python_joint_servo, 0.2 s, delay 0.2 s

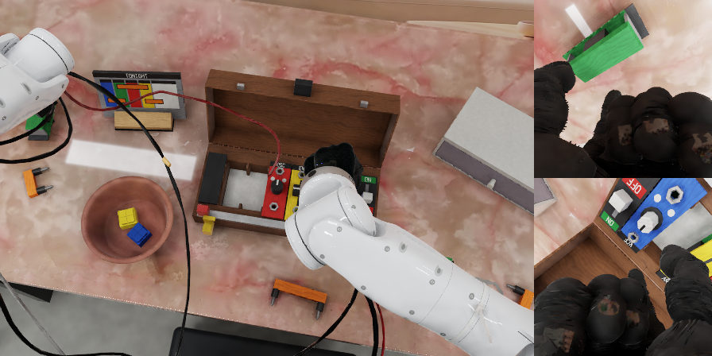R joints -55 -59 23 -108 -82 27 67, 433 -86 116, -1 0 -100, -100 2 1, 30, tips 10 -124 199, 7 -168 198, 8 -122 129, 21 -120 123, 31 -118 111. L joints 7 -45 32 -58 -79 59 26, 529 501 101, 37 -14 -92, -14 97 -20, 45, tips -16 114 192, -14 174 195, -1 122 126, 9 123 120, 18 125 101. Camera 85 -24 957, 38 6 -93, 15 -99 0
right.servo_j([-0.955, -1.028, 0.394, -1.880, -1.438, 0.479, 1.161])
right.gripper.move(0.030)
right.move_thumb(0.010, -0.124, 0.199)
right.move_index(0.007, -0.168, 0.198)
right.move_middle(0.008, -0.122, 0.129)
right.move_ring(0.021, -0.120, 0.123)
right.move_little(0.031, -0.118, 0.111)
left.servo_j([0.118, -0.790, 0.558, -1.015, -1.375, 1.028, 0.459])
left.gripper.move(0.045)
left.move_thumb(-0.016, 0.114, 0.192)
left.move_index(-0.014, 0.174, 0.195)
left.move_middle(-0.001, 0.122, 0.126)
left.move_ring(0.009, 0.123, 0.120)
left.move_little(0.018, 0.125, 0.101)

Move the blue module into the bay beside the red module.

right.servo_j([-0.970, -0.971, 0.413, -1.913, -1.416, 0.475, 1.137])
right.gripper.move(0.032)
left.gripper.move(0.048)
left.move_little(0.018, 0.125, 0.100)
